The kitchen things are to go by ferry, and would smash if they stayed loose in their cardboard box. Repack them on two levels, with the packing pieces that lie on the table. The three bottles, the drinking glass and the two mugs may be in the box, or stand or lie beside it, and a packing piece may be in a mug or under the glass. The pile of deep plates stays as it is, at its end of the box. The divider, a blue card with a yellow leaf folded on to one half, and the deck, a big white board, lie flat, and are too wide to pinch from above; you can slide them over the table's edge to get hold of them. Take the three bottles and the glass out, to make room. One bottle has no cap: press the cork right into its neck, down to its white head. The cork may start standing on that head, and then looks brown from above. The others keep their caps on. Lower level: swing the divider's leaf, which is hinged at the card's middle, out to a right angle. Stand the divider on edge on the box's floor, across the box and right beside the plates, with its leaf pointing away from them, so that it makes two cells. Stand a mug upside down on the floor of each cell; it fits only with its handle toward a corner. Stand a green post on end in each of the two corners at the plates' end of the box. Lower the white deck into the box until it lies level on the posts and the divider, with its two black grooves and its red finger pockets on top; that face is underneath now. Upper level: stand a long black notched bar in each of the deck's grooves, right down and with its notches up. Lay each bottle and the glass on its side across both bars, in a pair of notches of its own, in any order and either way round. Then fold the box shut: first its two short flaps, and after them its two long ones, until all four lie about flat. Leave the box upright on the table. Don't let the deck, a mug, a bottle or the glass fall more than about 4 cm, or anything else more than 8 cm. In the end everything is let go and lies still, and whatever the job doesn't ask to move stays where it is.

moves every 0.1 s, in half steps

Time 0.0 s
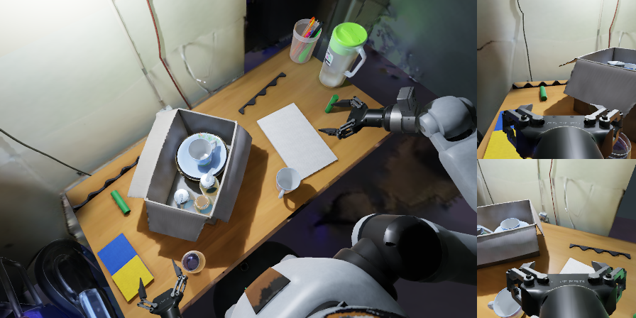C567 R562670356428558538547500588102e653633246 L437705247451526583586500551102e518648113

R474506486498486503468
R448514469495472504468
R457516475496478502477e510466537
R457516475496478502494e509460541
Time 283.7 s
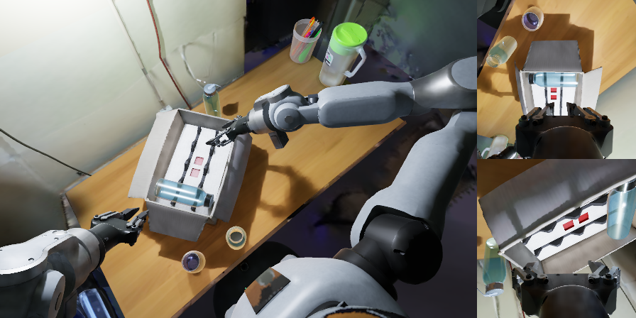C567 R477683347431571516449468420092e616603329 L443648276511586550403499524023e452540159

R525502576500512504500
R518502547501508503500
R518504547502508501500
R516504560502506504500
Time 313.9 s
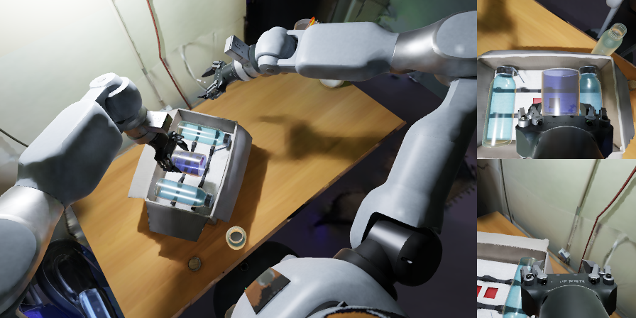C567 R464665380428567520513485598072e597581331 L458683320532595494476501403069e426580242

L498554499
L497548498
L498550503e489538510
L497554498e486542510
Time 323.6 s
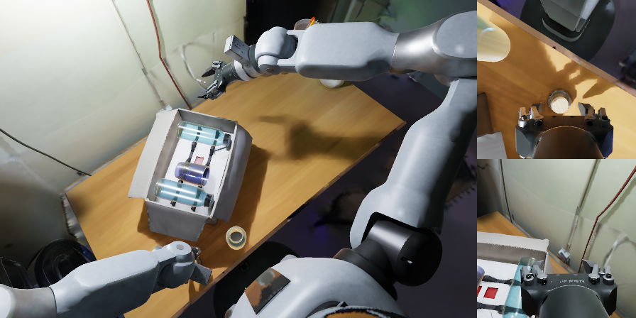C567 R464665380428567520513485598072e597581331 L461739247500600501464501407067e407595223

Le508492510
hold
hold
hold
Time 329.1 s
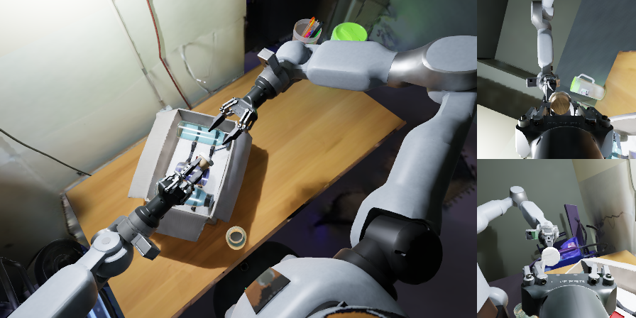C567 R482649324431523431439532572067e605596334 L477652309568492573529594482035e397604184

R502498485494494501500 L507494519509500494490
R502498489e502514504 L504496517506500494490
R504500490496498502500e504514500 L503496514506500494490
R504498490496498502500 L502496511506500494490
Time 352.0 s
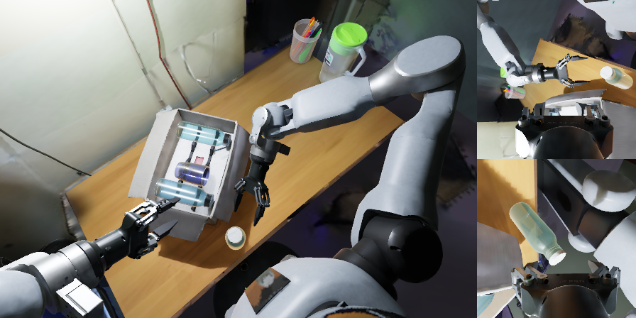C567 R503690276473548416557438446092e597600338 L468636274554564555481573435057e411592144

R509516501474524481500
R508518498474524481500
R508518498474524478500
R508518495474522478500
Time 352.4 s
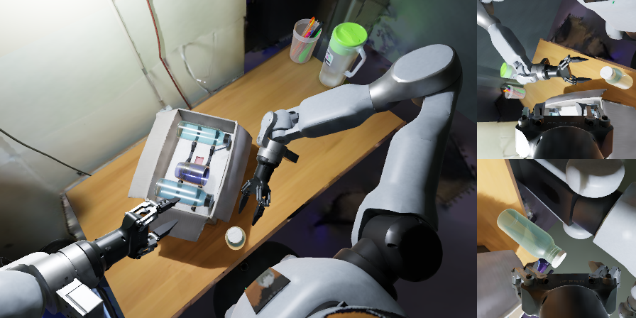C567 R504692276464536414539422451092e600605338 L468636274554564555481573435057e411592144

R508516495476522478500
R508516495475522477500
R506516494474520478500
R509518494475520477500
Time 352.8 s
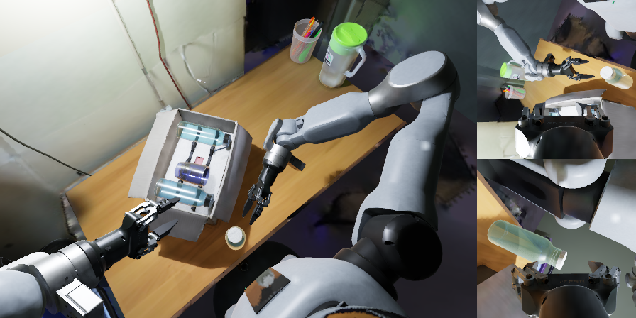C567 R504694275457527414521410461092e601608338 L468636274554564555481573435057e411592144

R508516495475522477500
R506514494474522478500
R507516493474520478500
R509516494475520477500
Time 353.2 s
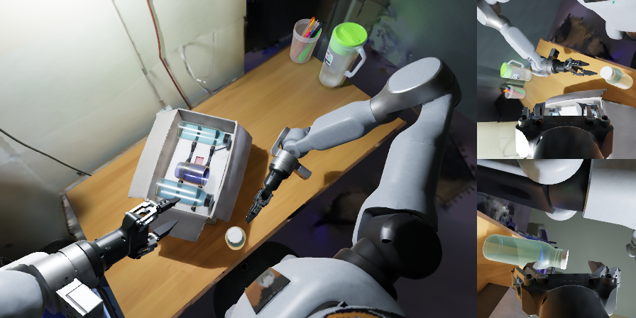C567 R504696274445518418499402479092e604612337 L468636274554564555481573435057e411592144

R509516494475520477500
R507512493474520478500e503502499
R508512491474520478500e500500500
R509514489475520477500
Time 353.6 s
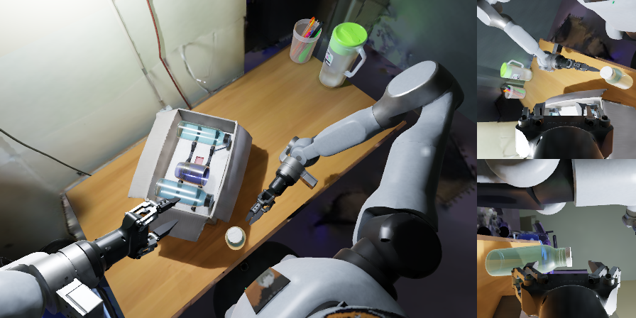C567 R504698274435512425482402499092e605613336 L468636274554564555481573435057e411592144

R508510491475520477500
R509512489474520478500
R506510490474520478500e493498503
R508512491474520478500e490494505
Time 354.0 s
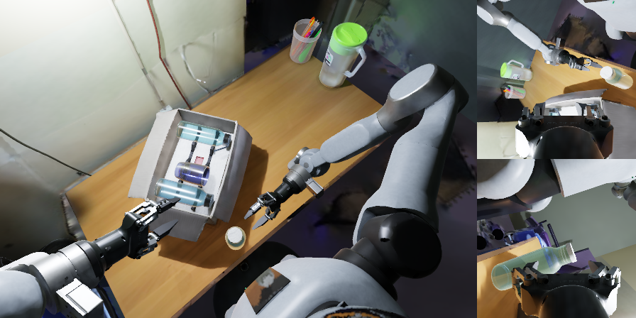C567 R505700274425510434468408522092e607614335 L468636274554564555481573435057e411592144

R508512491476518478500
R506510490474520478500
R505506492472520480500
R508510488474520478500e493496503
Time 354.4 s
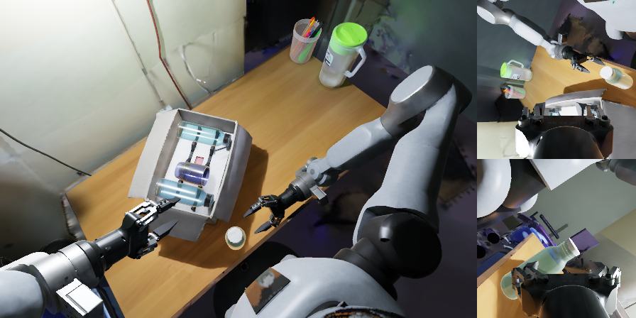C567 R505702274417511445460420544092e608614335 L468636274554564555481573435057e411592144

R508510488474520478500e490494505
R508508488474518478500
R506508490474520478500
R504508490475520479500
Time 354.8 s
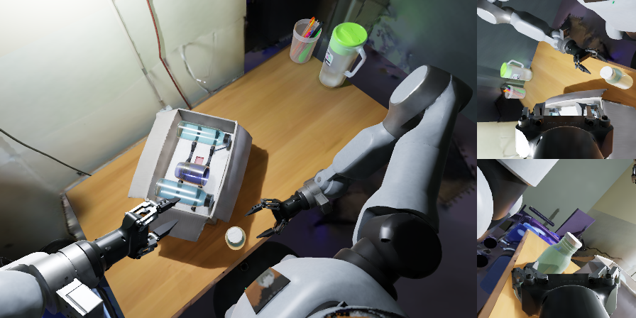C567 R506705273411515456457437564092e607613335 L468636274554564555481573435057e411592144

R505508489475520479500
R505508492475520479500
R506508490472520480500e491498504
R504510490472520480500e490500505
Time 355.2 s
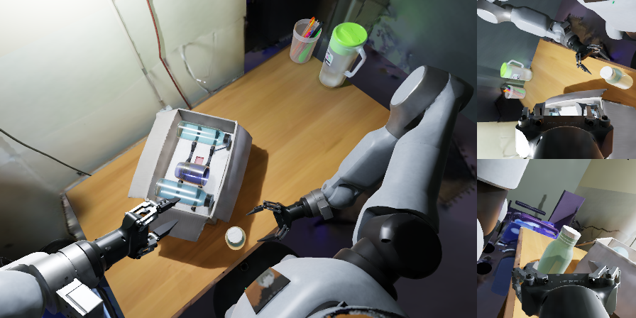C567 R506707273408522468461456581092e607613335 L468636274554564555481573435057e411592144

R506510487474520478500
R507510485474520478500
R506510487474518481500
R506508487476516482500
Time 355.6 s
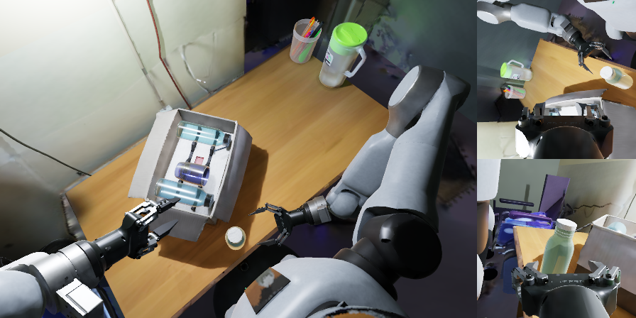C567 R507710273408530476468475592092e606613336 L468636274554564555481573435057e411592144

R507508485477516483500e510504495
R504504486483512486500e520504491
R502506494486512489500
R502506494485512490500
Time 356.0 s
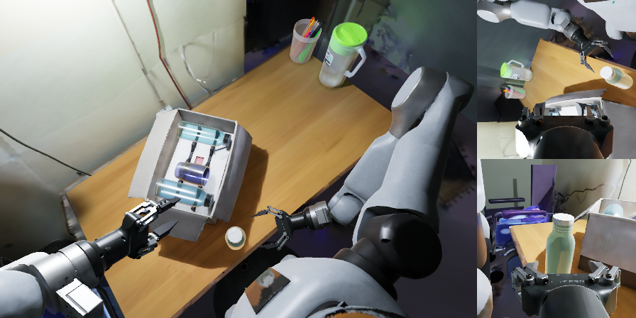C567 R508712271409538482478493597092e608613335 L468636274554564555481573435057e411592144

R504508490483512489500
R502504489488508492500e517504492
R501498491495502497500e518502490
hold
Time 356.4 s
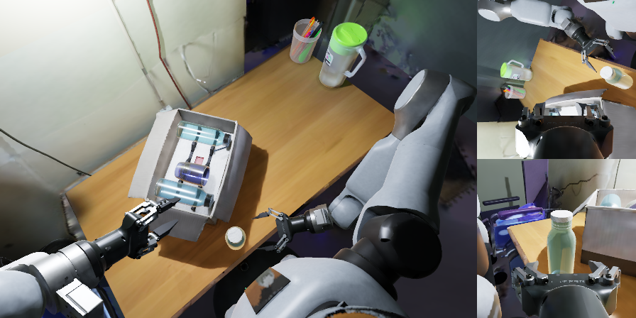C567 R509713270410541484482500598092e609614334 L468636274554564555481573435057e411592144

hold
hold
hold
R473512494
R453522491
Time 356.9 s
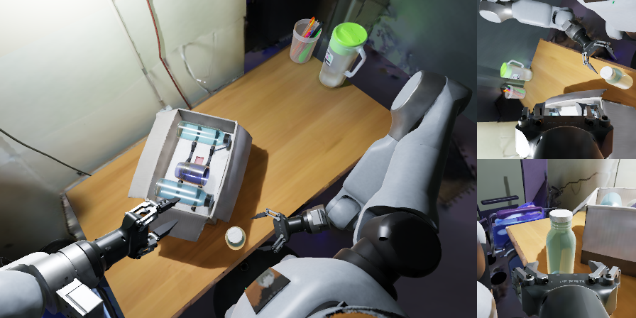C567 R505715270410542484483500599092e608617335 L468636274554564555481573435057e411592144

R452522486
R474514488
R479512492
R477514495e445518519
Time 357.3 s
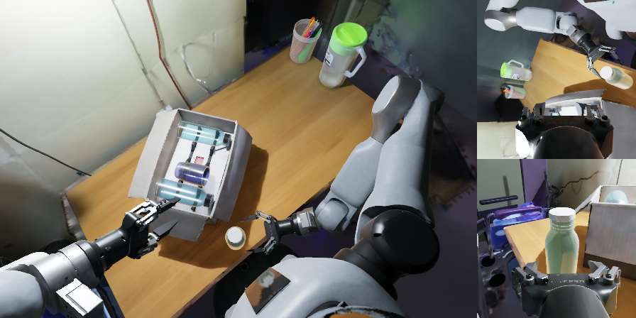C567 R499718269410541485483500599092e600623338 L468636274554564555481573435057e411592144

R477512492e437516521
R480508490
R483508494
R486506496
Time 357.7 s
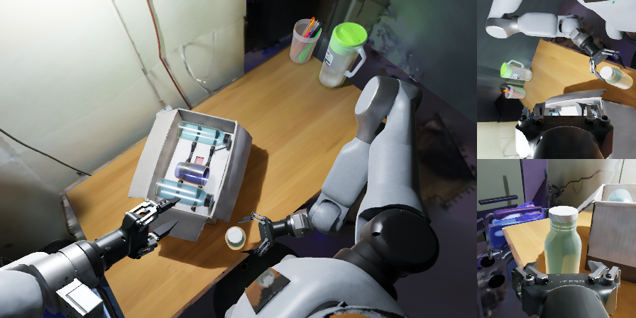C567 R495719268410541484482500598092e592626341 L468636274554564555481573435057e411592144

R490506496e456504510
R490506496e450502511
R490506494
R489504498
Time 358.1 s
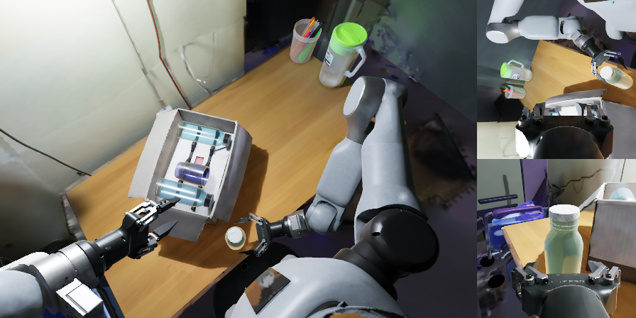C567 R493721267410541484482500598092e584627342 L468636274554564555481573435057e411592144

R492502497
R497502498e476498504
Re479498503
hold
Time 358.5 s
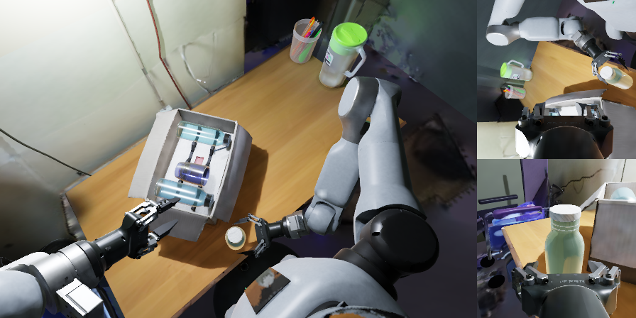C567 R493721267410541484482500598092e581627343 L468636274554564555481573435057e411592144

hold
hold
R499500502500500500460
R500500500500500500460
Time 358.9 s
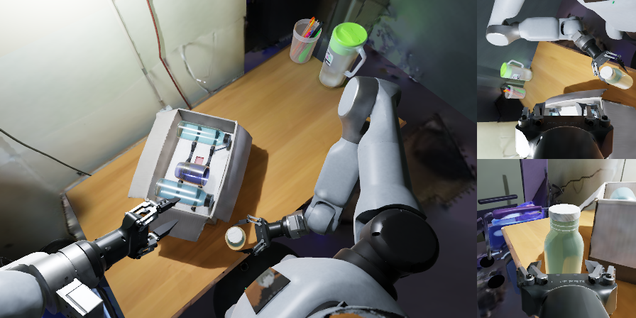C567 R493721267410541484482500598074e581627343 L468636274554564555481573435057e411592144

R500500500500500500460
R500500500500500500460
R501500498500500500460
R501500498500500500460
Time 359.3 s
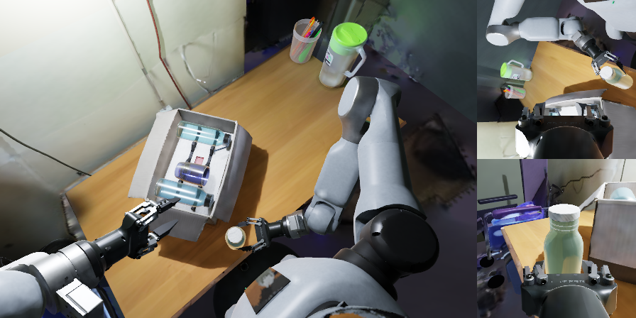C567 R493721267410541484482500598066e582625343 L468636274554564555481573435057e411592144

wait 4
R504454500499496497490
R510408504499494497490
R529396518502482497490
R554418530503470492490e577312454
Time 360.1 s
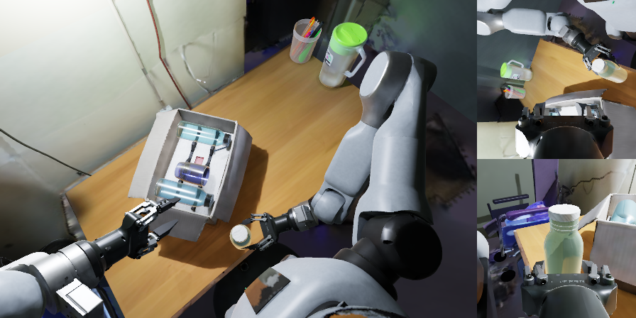C567 R499707267415546473471502596066e587603340 L468636274554564555481573435057e411592144

R560432548508468491490e555310436
R556434550510470492490
R549442546514468493490
R544450547519466493490e498376421
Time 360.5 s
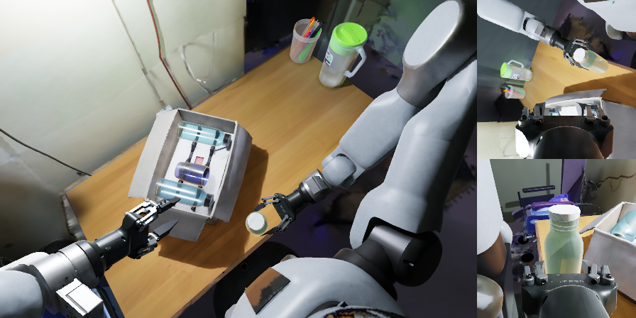C567 R512695275428554457448499586066e588569327 L468636274554564555481573435057e411592144

R528456546524468496490e529410421
R510456547528472501490
R501464539528474501490
R496468536529474502490e544468445
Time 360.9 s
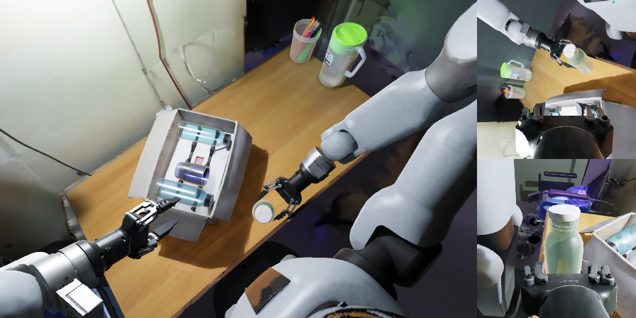C567 R516689283439564453431486571066e590555314 L468636274554564555481573435057e411592144

R487472532532474506490e571488453
R474468533531478511490
R477474528531478508490
R480478528532478506490e544500471
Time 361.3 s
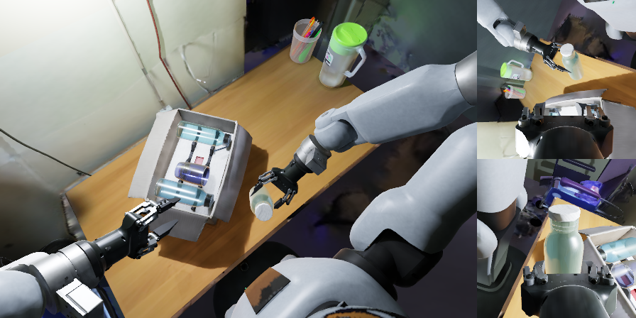C567 R513685288443570457422471556066e598552307 L468636274554564555481573435057e411592144

R478476526532478509490e556510476
R473472523530478512490
R478476524531478508490
R479478525531478508490
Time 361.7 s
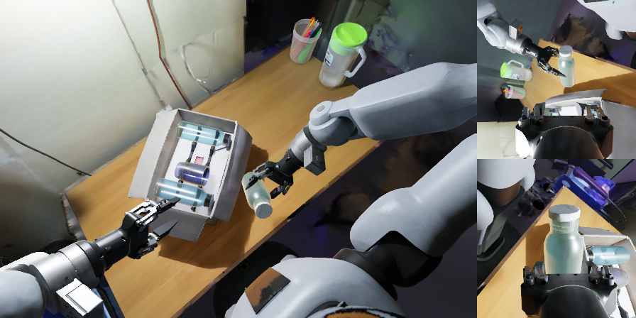C567 R509681295446577466416455531066e605552302 L468636274554564555481573435057e411592144

R479478525532478509490e527506484
R479478522531478508490e530508486
R475474520531478508490
R478476524531478508490
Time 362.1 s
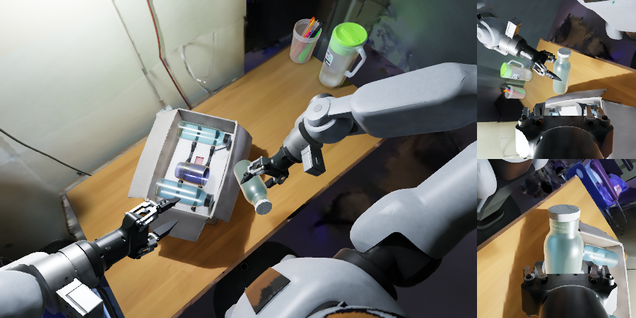C567 R506678300447582476415447506066e609552299 L468636274554564555481573435057e411592144

R479478525531478508490
R479478525532480509490
R479476525532478509490
R479476522531478508490
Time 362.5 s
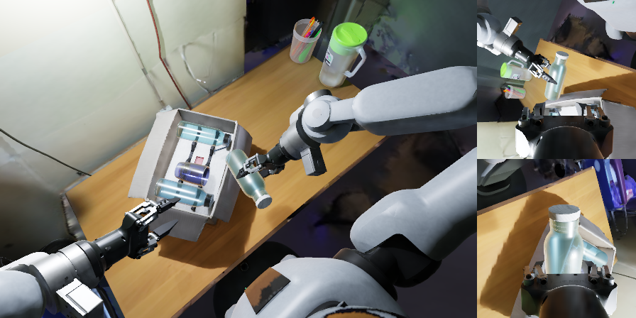C567 R503674306446583487419445479066e610552297 L468636274554564555481573435057e411592144

R477478525532478506490
R476478527532478506490e510510504
R470480528530476505490e504510512
R464484530527476506490
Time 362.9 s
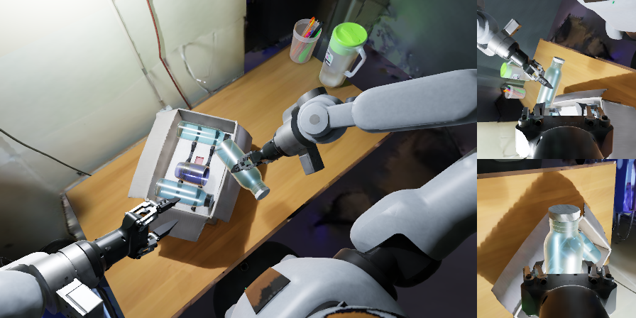C567 R498671311445584496427450453066e610553298 L468636274554564555481573435057e411592144

R461490535527476503490
R459494535528474501490
R451500540527474498490
R446504539524474496490
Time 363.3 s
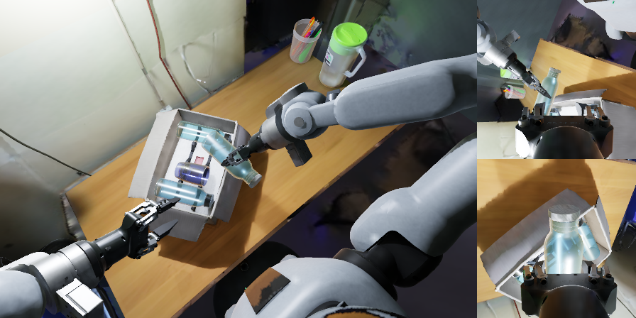C567 R490671319446584502438462431066e602552304 L468636274554564555481573435057e411592144

R443510542523472493490e430498543
R440514542521472492490e424502544
R459510526513484494490
R459510526513484494490
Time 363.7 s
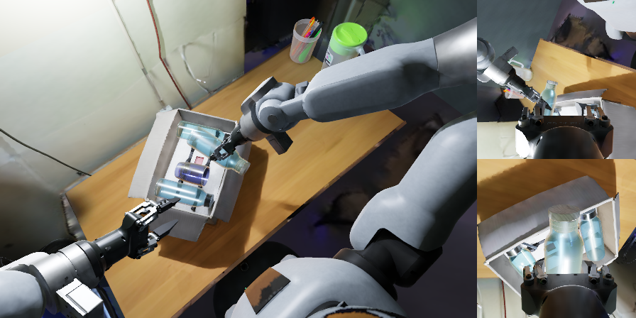C567 R480674326450586505449475417066e588551311 L468636274554564555481573435057e411592144

R448518533517478492490
R456514529513484494490
R457514527512484493490
R453514529513480491490
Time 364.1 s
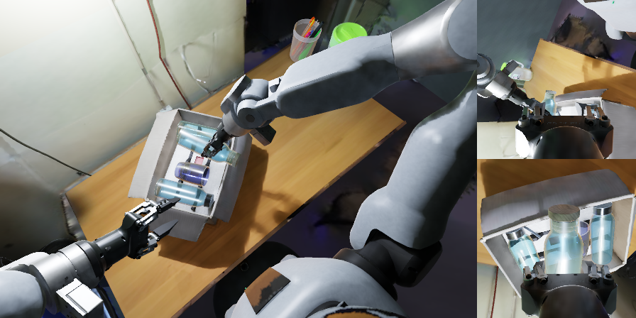C567 R472678331455589507460487409066e576551314 L468636274554564555481573435057e411592144

R452512531514482493490
R469504518508492498490e473510513
R475504513506492499490e480512513
R477506514507490497490
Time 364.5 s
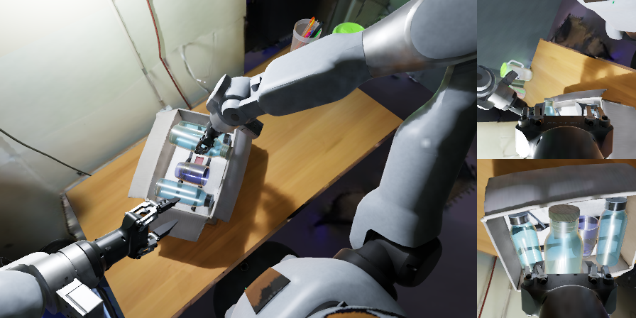C567 R466680335457590509468494405066e568553316 L468636274554564555481573435057e411592144

R474504514507492497490
R478502512505494496490
R481502511504494498490
R483500508504494500490
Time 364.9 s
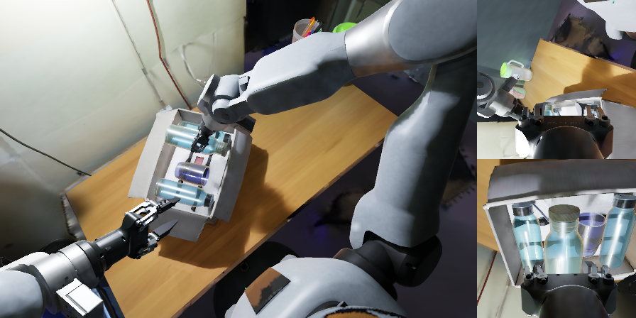C567 R463682338459591510473498404066e562553317 L468636274554564555481573435057e411592144

R487500506503496499490
R487500506503496499490
R486500507
R487500506503498499490
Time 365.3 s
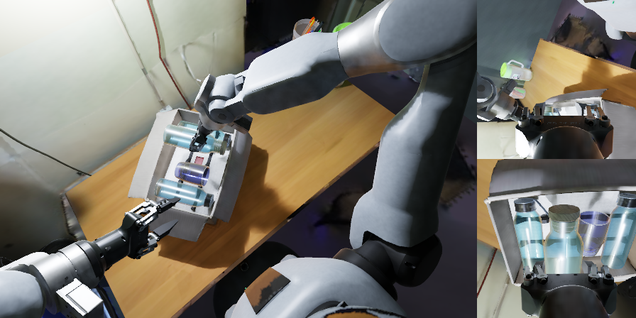C567 R461682339460591510475500403066e560554317 L468636274554564555481573435057e411592144

R490498505
R493496503
R494496501
R494496501
R494496501
R496496500
R496496500
R496498500
R497498501
R496526500502498501490
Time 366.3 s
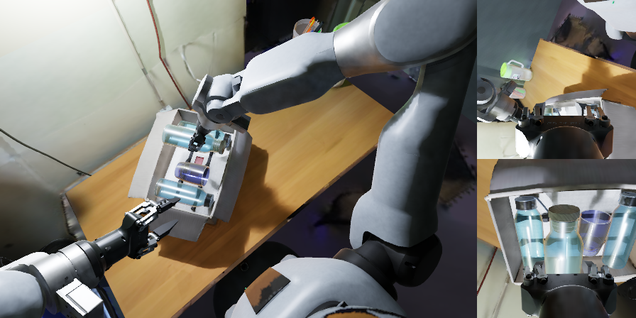C567 R460683339459591511476501403066e559555318 L468636274554564555481573435057e411592144

R496556500
R502552497
R501548498
R493546503e489534529
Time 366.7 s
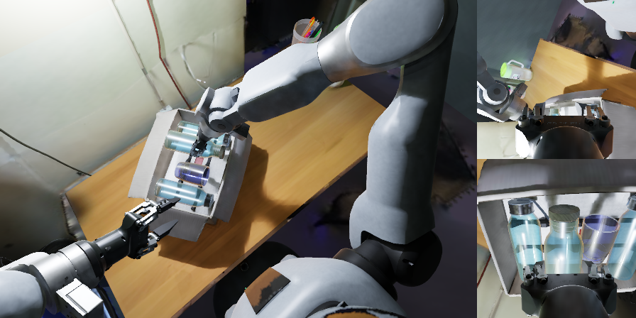C567 R460694339460591511477501403066e555559321 L468636274554564555481573435057e411592144

R500550500e492538531
R496524500
R494516501
R492518505
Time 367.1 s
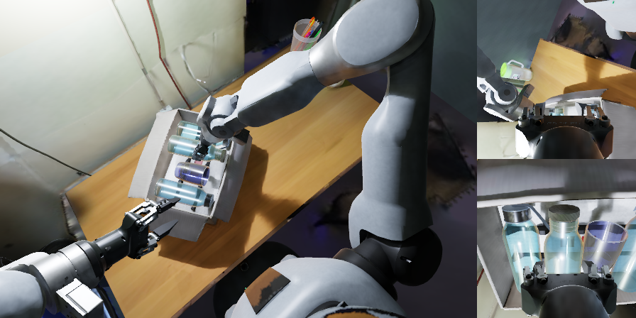C567 R461700339460591510477501403066e553564325 L468636274554564555481573435057e411592144

R496522502
R496518502
R496512502
R498510503e502514511
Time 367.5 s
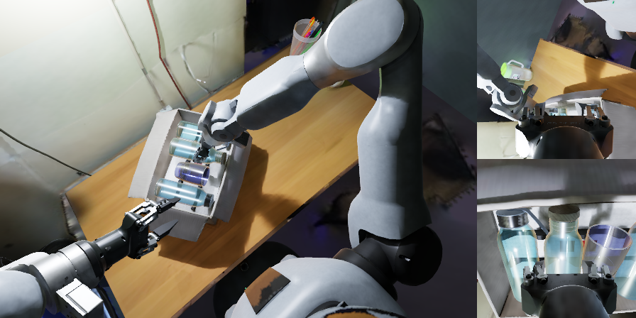C567 R461704338460591510476500403066e551566327 L468636274554564555481573435057e411592144

R497508505e504514512
R496508502
R496506502
R493506503
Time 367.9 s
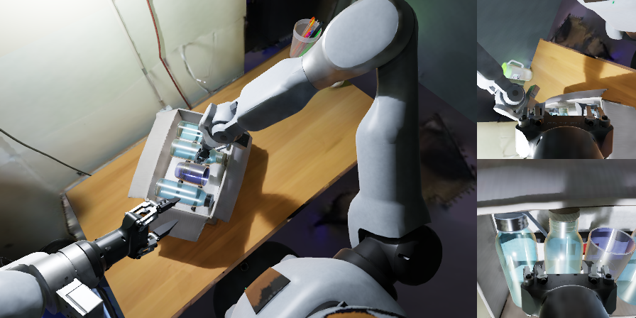C567 R461707339460591510477501403066e551569328 L468636274554564555481573435057e411592144

R493502503
R495498504
R494496501
R494496501
R494496501
R494496501
R494496501
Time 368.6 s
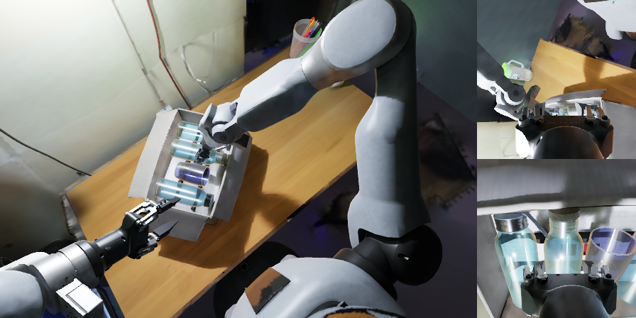C567 R461707339460591510476501403066e551569329 L468636274554564555481573435057e411592144

R496496502
hold
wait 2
R499498502502500501514
R499500502502500501507
